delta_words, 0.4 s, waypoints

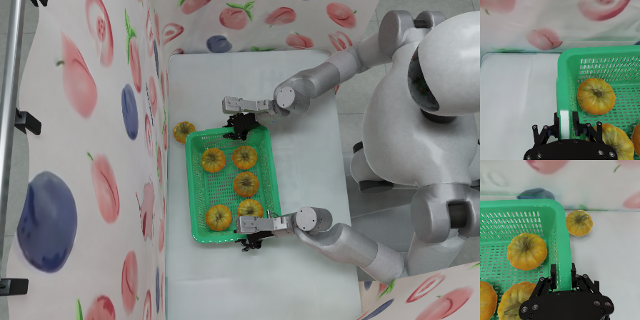R -39 1156 455, -73 67 -8, -12 -1 99, 21. L -1 1154 133, -73 67 -8, -12 0 99, 20. Camera 1294, 0 95 30, 100 0 0

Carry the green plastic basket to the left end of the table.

R left 42 near 155 ccw 10 close 21 L right 15 down 1 near 144 ccw 10 close 20
